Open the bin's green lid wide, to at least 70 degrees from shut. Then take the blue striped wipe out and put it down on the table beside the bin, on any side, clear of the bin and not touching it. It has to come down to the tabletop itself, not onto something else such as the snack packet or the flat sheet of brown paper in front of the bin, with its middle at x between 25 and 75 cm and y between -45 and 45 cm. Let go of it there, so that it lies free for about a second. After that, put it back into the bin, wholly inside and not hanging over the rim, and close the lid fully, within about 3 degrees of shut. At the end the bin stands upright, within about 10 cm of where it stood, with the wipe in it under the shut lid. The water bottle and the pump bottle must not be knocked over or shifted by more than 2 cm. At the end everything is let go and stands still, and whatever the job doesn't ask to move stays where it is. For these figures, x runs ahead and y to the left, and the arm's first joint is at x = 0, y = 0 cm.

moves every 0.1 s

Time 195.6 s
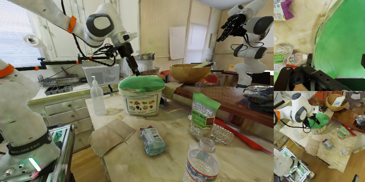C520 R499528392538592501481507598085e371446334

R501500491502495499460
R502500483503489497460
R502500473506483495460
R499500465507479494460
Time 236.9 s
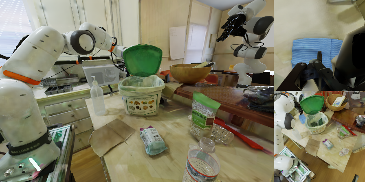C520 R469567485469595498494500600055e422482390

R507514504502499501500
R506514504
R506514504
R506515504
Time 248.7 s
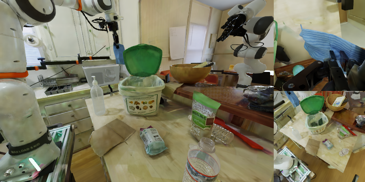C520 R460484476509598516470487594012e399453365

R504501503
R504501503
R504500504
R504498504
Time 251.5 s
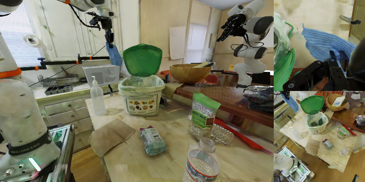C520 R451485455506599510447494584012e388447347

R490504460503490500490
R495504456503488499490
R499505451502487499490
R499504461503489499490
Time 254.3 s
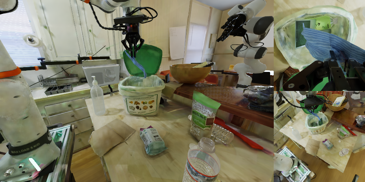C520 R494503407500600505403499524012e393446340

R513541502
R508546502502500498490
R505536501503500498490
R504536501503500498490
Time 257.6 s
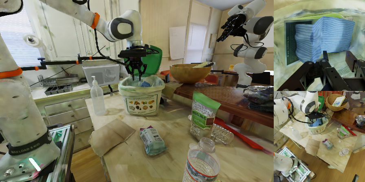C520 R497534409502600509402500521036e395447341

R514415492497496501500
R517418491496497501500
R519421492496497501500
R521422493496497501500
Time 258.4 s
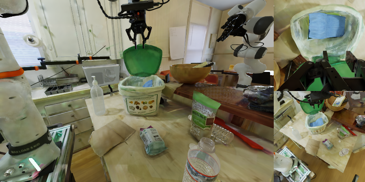C520 R503490404503599510401502515036e398447343

R511496503496500503500
R508502503497500503500
R506502502497501503500
R505500500498501502500
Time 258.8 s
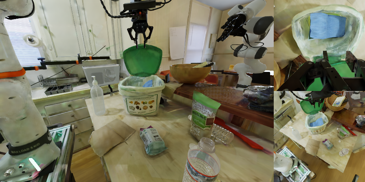C520 R505490404502600508401501515036e401448345

R504499501
R503498501
R501498501
hold
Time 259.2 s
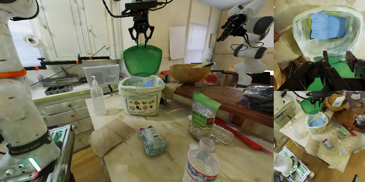C520 R506490405501600507401500515036e402449346

hold
hold
hold
hold
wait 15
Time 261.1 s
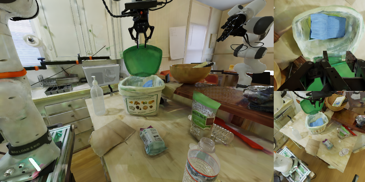C520 R506490404501600507401500515036e402449346

hold
hold
hold
hold
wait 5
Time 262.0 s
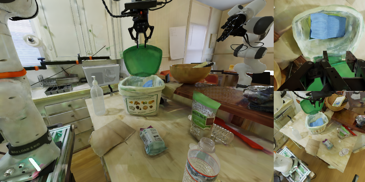C520 R506489405501600507401500515036e402449346

R501494509502499499464
R501488519504499498464
R501476536507498497467
R502466550510498495476
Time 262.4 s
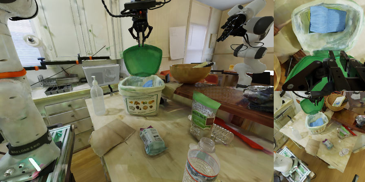C520 R505486411503599512401501514010e402449347

R504458561512498494485
R507457567513498494494
R510470564511498495500
R513484560510498495500
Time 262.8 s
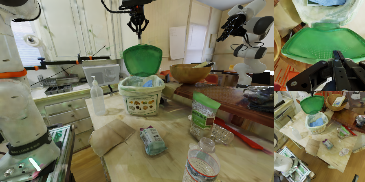C520 R504475429509596527401505513000e403450350

R515494556509498496500
R513499540506499497500
R512503538505499497500
R511505541506498497500
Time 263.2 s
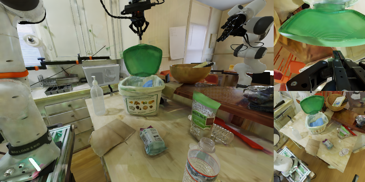C520 R507474441512593534401508512000e405451353

R510507547507498497500
R508508537505498498500
R508512538506498497500
R509514540508498497500
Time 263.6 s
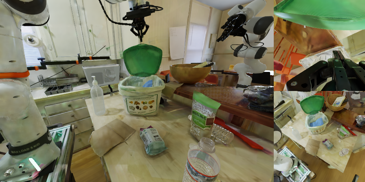C520 R508476453515590542401511512000e407453356

R507514535507498497500
R504527521500498502500
R502539507494498506500
R502535501494499507500
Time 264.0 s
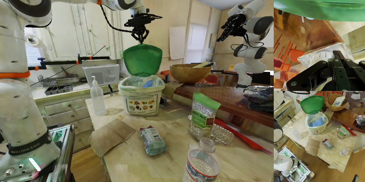C520 R509483460514589543401509512000e408454358

R501535490492499508500
R500533480491499509500
R499520466491499507500
R498508456492499505500
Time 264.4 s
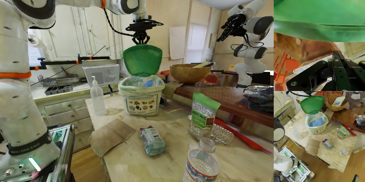C520 R509491456507592537401503512000e410455359

R498500460494498503500
R495497455494497502500
R492497450493497501500
R492500455493496501500
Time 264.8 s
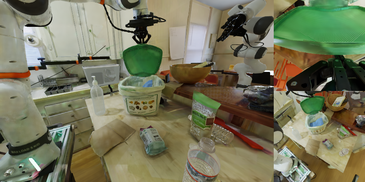C520 R509490445505594534401501513000e408453356

R492504451493496501500
R492508448493496501500
R492512443493496501500
R492510455494496501500
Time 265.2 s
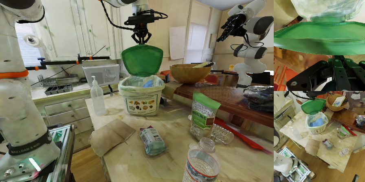C520 R508490433505595531401501513000e405450351

R491514455494496501500
R491517454494496501500
R491521449493496501500
R493517458494496501500
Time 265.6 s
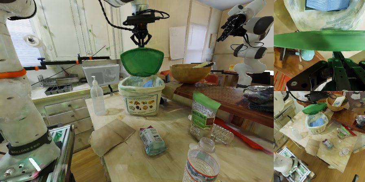C520 R506494422503596527401499513000e401448346

R493520458495497500500
R493524458495497500500
R494529455495496499500
R496523464496496499500
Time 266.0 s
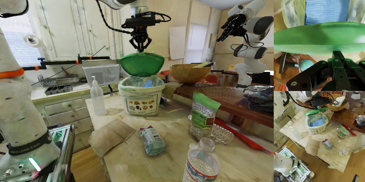C520 R505501412501597524401498513000e397447342

R496526466496496498500
R497529467496497498500
R497535465495497498500
R497528471496497499500
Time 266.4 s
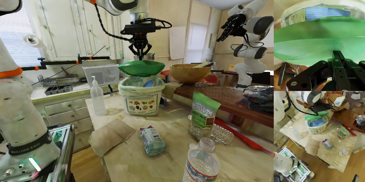C520 R504510404501598522401498513000e394446339

R497530473496496499500
R498532474496496498500
R499538472496496498500
R499529476496496498500
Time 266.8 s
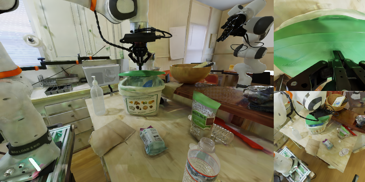C520 R503520398501598519401498513000e393446337

R500531478497497498500
R500533481498497498500
R501529483498497498500
R501524486498496498500
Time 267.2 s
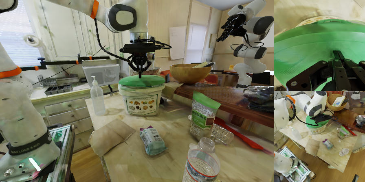C520 R502531395501598518401498513000e392446336

R502517488499496498500
R503511491499496498500
R503509492499497498500
R504505493499497498500
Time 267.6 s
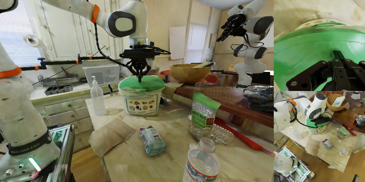C520 R502536394501598518401499513000e392446336

R504501494499497499500
R504489494499497499500
R505479494499497499500
R504461492499497499540
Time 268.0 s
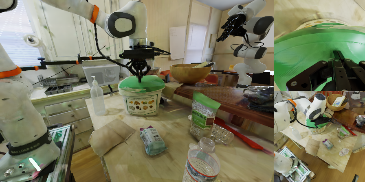C520 R502535394502598518401499513001e391446336

R504445489499497499540
R503435484498497500540
R503432481497497500540
R503443481497497500540
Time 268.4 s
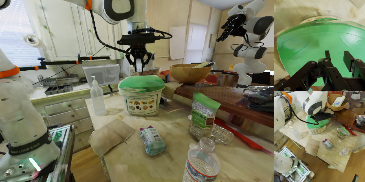C520 R501518392502598520401500512033e388446333

R504455483497498500540
R505473487496498500540
R505486489496498501539
R505493491496498501530
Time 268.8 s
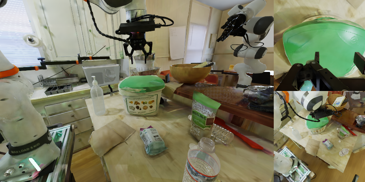C520 R501511390503598521401500512068e387446332

R505495492496498501521
R506495492496498501512
R506495492496498501500
R506496494497498500500
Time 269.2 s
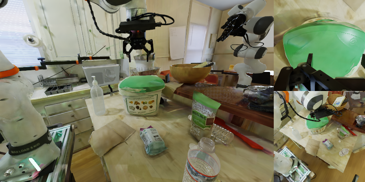C520 R501510389502598519401500511085e387446333

R506498497
R504500499
hold
hold
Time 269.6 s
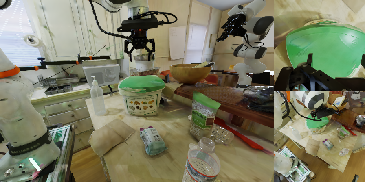C520 R503510388502598517400500510085e389446334

hold
R498499500
R498499500
R498499500
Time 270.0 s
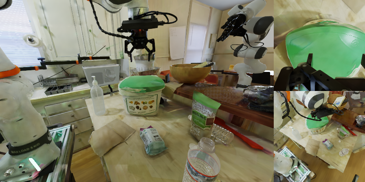C520 R503510388502599517400500510085e389446334

R498499500
hold
hold
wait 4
R499501499
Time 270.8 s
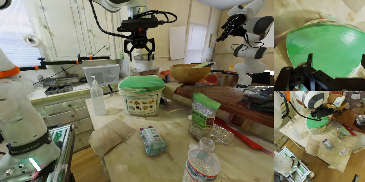C520 R503509388502598517400501509085e389446334

R499502500
R499502500
R499502500
R499502500
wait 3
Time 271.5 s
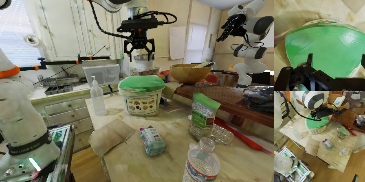C520 R502510388502599517400500509085e389446334

hold
hold
hold
hold
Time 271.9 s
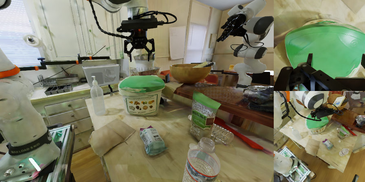C520 R502509388502598517400500509085e389446334

hold
hold
hold
hold
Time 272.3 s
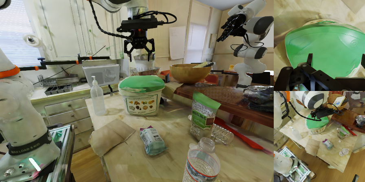C520 R502509388502598517400500509085e389446334

done
